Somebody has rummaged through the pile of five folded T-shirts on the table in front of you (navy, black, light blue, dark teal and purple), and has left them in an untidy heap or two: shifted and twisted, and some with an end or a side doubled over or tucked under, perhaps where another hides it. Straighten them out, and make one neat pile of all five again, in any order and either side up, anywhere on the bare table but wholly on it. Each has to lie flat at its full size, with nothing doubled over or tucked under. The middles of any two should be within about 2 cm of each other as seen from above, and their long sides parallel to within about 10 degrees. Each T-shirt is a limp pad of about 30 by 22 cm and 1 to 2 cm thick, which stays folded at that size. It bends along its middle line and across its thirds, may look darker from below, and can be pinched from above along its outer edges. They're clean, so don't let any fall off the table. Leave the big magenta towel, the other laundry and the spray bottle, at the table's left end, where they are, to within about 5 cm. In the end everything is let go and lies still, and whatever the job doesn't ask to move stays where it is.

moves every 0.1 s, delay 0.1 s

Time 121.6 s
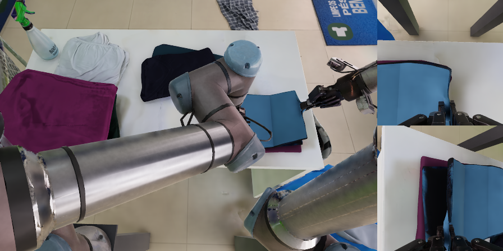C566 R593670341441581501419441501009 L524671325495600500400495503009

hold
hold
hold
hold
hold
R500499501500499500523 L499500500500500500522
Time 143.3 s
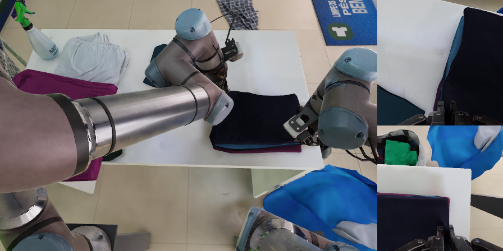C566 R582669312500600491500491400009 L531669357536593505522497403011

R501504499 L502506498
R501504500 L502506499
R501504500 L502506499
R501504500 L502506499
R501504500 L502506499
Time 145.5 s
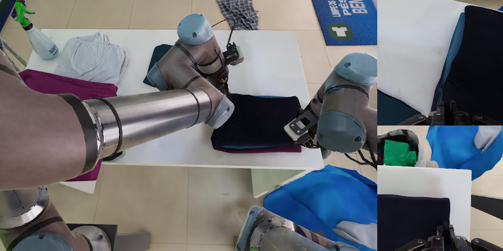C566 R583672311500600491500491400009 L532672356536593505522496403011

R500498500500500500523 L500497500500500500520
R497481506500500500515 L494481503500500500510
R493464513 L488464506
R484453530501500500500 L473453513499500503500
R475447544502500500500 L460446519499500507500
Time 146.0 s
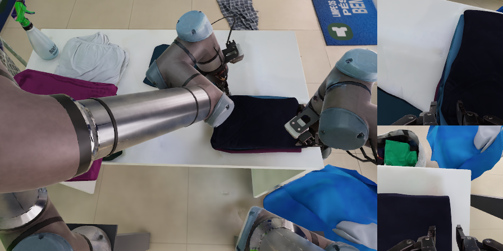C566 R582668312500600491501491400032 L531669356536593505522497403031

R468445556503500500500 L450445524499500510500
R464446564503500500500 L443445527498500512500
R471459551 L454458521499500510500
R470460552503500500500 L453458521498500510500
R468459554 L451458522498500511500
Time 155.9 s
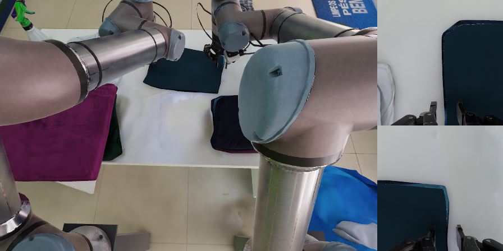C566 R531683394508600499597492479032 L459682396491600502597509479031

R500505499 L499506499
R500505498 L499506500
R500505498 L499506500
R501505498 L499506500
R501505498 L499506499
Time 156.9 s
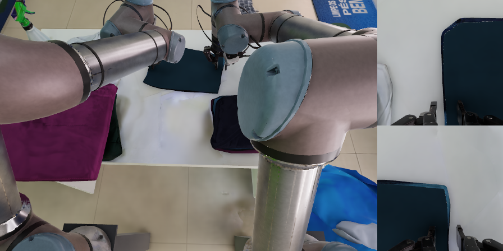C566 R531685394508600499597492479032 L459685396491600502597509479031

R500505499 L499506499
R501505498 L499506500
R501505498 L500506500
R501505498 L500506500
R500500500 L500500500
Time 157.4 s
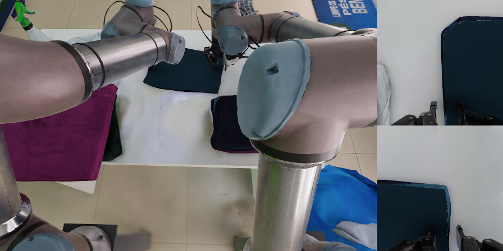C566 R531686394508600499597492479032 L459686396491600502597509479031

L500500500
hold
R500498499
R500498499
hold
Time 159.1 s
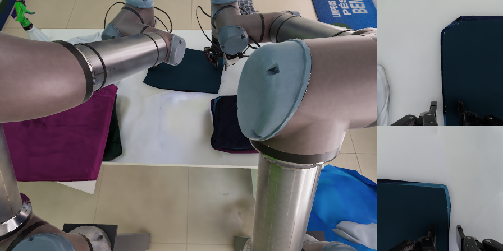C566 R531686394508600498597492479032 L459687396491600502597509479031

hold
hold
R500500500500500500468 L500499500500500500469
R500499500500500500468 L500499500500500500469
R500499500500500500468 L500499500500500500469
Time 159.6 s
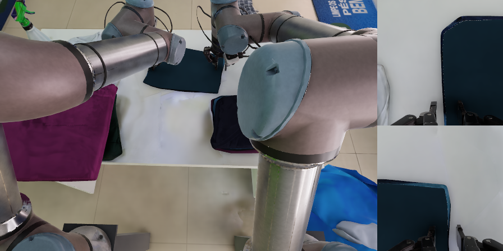C566 R531686394508600498597492479032 L459687396491600502597509479031

hold
R500499500500500500480 L500499500500500500484
R499499500500500500492 L500499500501500500491
R499499500500500500492 L500499500501500500491
R499499500500500500492 L500499500501500500491
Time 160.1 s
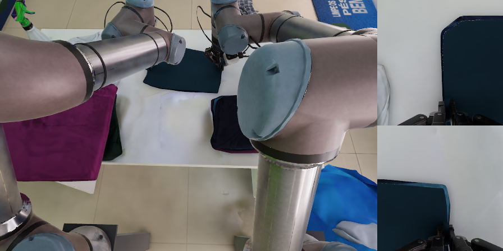C566 R531686394509600498597491479009 L459687396491600502597509479009

hold
hold
hold
hold
hold
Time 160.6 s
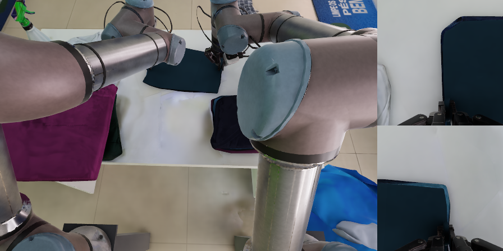C566 R531686394509600498597491479009 L459686396491600502597509479009

R499486500 L501486500
R499473500 L501473500
R498450501 L502449499
R498431501 L503429500
R510430491500499500492 L515428487499499500491
R523434481500498500492 L525433474499497500491
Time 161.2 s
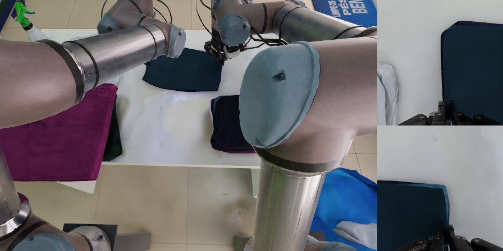C566 R530676394508600498597491479009 L460676396491600503597509479009

R535442472500496500492 L535441462499496500491
R543448465500495500492 L542447454500495500491
R547452461500495500492 L545451449500495500491
R549454460500495500492 L546453447500495500491
R550455459500495500492 L547454446500495500491
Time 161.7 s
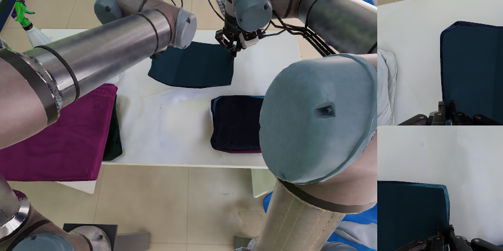C566 R540658386508600499598492483009 L470658385491600502598509483009

R550456459500495500492 L547454446500495500491
R550456459500495500492 L547455445499495500491
R550456459500495500492 L548455445499494500491
R538467468500496500492 L536466458499496500491
R527478478 L524477471499497500491
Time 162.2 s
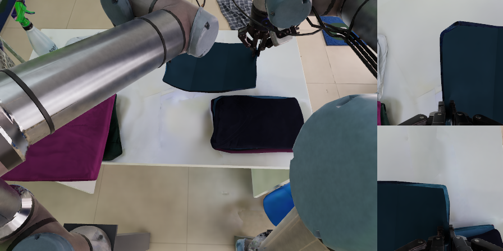C566 R554644374508600499599492488009 L485644369491600502599509488009

R516488487 L513486484
R509494493 L506492492
R505498497 L503496497
R503500498 L501498499
R501501500
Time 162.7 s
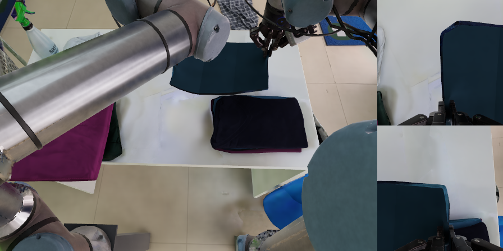C566 R559639369508600500599492490009 L489640363491600501599509490009

hold
R499501501
R498501501
R499501501
R499501501
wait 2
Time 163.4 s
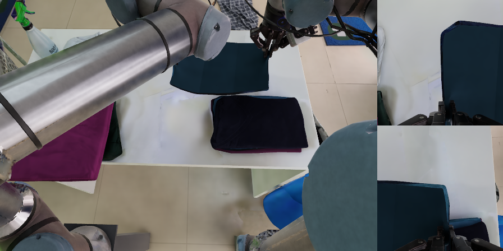C566 R560640369508600499599492490009 L490639363491600501599509490009

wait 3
R504502497 L504502495
R507504494 L508504491500499500491
R511506490500499500492 L511506487
R514507488 L514506484
R515507487500498500492 L515506482501498500491
R516507486 L516506482
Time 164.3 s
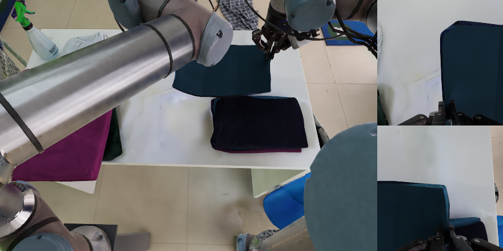C566 R561641368508600500599492490009 L492641361491600501599509490009

R515507487 L515506483
R515507487500498500492 L515506483500498500491
R515508487 L515506483
R515508486 L516507483
R516509486500498500492 L516507482500498500491
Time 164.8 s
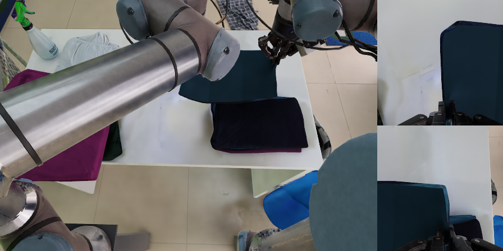C566 R566643364508600500599492492009 L496644356491600501599509492009

R516509486 L516507482
R516509486 L516507482
R515508486500498500492 L515507483500498500491
R515509486 L515507483
R515509486 L515507482
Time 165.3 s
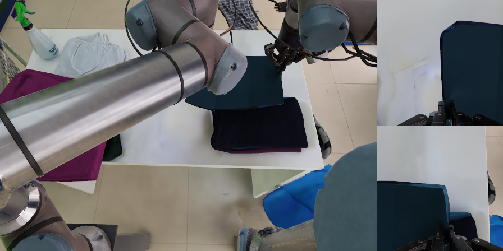C566 R571646360509600500599491494009 L501646351491600501599509494009

R515509486500498500492 L516507482500498499491
R515510486 L516508482
R516510486 L516508482
R516510486500498500492 L516508482500498500491
R515509487 L515507483
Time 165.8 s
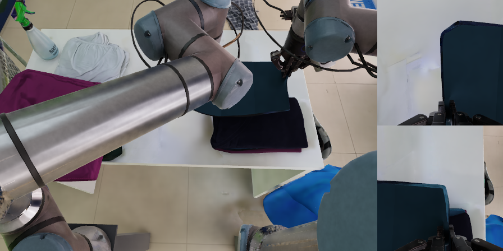C566 R575648356509600500600491496009 L505649346491600500599509495009

R515509487 L515508483
R514510487500498500492 L515508483500498500491
R515510487 L515509483
R515511486 L515510483
R515511486500498501492 L515511483500498500491
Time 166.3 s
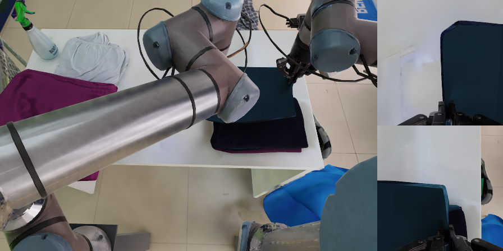C566 R580651353509600500600491497009 L510651341491600500600509497009

R515512486 L515511482
R514511487 L514511483
R514512487499498500492 L514511484500498500491
R513512487 L514512484
R514513487 L514513484
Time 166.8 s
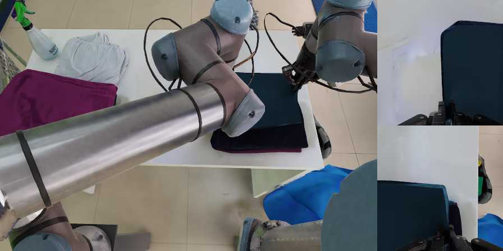C566 R584654349508600500600492499009 L514654336491600500600509499009

R514513487 L514513484500498500491
R514513487500499500492 L514513484
R513513488 L514513484
R512512489500498500492 L513512485
R510510491 L510510488500498500491
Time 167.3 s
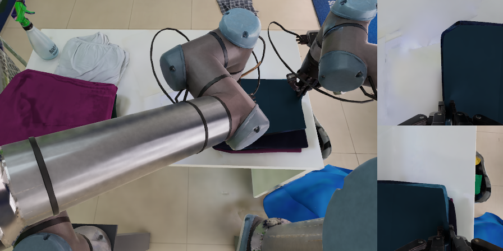C566 R588658346509600500600491500009 L518658332491600500600509500009

R508510492 L508510490
R506511493 L507510492
R505511494 L506511493
R505512494 L506511493
R504511494 L505511494
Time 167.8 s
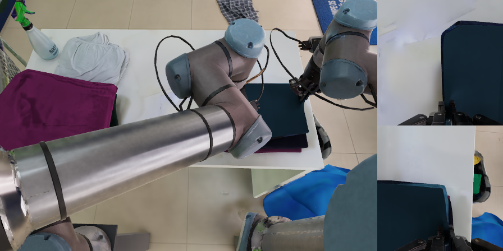C566 R590661344509600500600491502009 L520661329491600500600509502009

R504511495 L505510494
R504510495 L504509495
R503510496 L504508495
R503509496 L503507496
R502508496 L503507496
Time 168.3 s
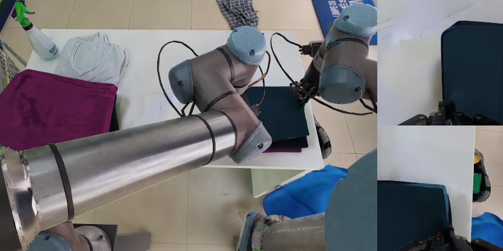C566 R592664343509600500600491502009 L522664328491600500600509502009

R502507497 L503506496
R502507497 L502505496
R502506497 L502505496
R502506497 L502504497
R501505497500499500492 L502504497
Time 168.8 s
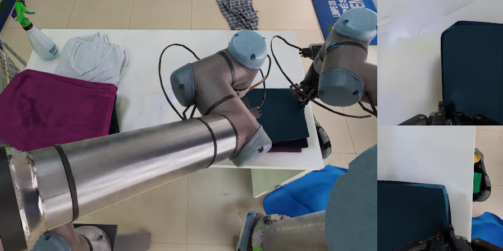C566 R592666342509600500600491502009 L523666327491600500600509502009

R501505497 L502504497
R501505497 L502504497
R501505497 L502504497
R501505497 L502504497
R501505497 L502504497
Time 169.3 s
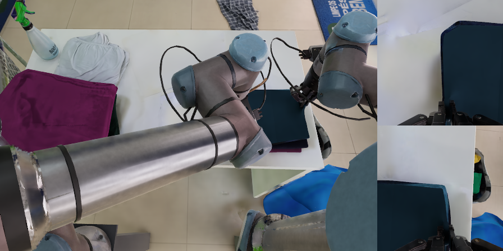C566 R593667342509600501600491503009 L523667326491600500600509502009

R501505498 L502504497500499500491
R501505498 L502504497
R501505497 L502503497
R501504497 L501502498
R501503498 L501502498
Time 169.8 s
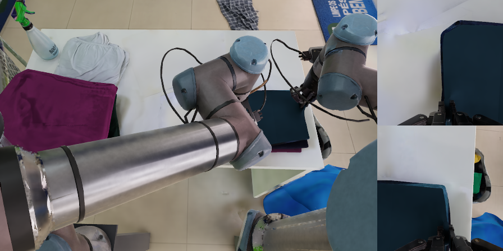C566 R593668341509600501600491503009 L524668326491600500600509503009

R500502498
R500502498
R500501498
hold
hold
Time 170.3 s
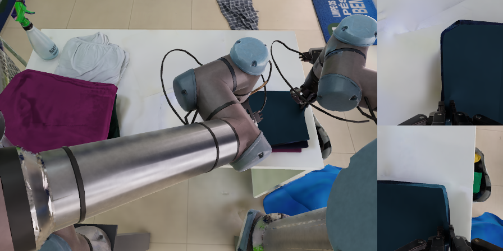C566 R593668341509600500600491503009 L524669325491600500600509503009

hold
hold
hold
R500499501500500500523 L500499501500500500522
R500499501500500500523 L500499501500500500522
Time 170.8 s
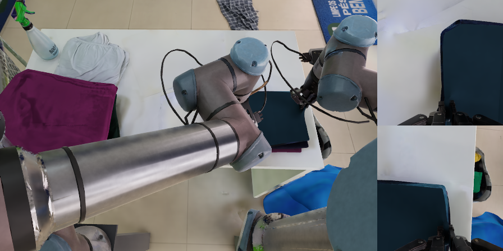C566 R593669341509600500600491503009 L524669325491600500600509503009

R500498501500500500523 L500498501500500500522
R500498501500500500523 L500497501500500500522
R502481501501500500515 L498480501500500500511
R504464501 L496464500
R510447501 L490446500
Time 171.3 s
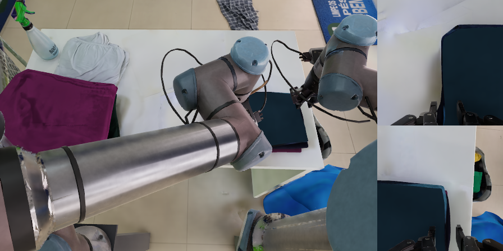C566 R593667341509600500600491503032 L524668325491600500600509503031

R516435500 L485433500
R520428500 L480426501
R523424499 L477423501
R524422499 L475421501
R525421499 L474420501
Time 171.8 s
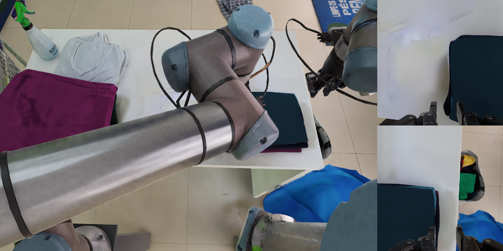C566 R598648341509600501600491503032 L519649325491600500600509503031

R519440499 L480439500
R513459499 L486457500
R508477499 L492475500
R504489499 L496487500
R502496499 L498493500
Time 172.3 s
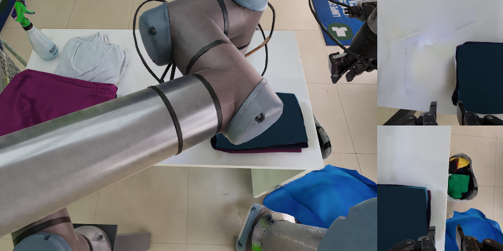C566 R603632341509600501600491503032 L514632326491600500600509503031

L499496500
R499503500 L499498500
R499505501
R499505501
R499505500
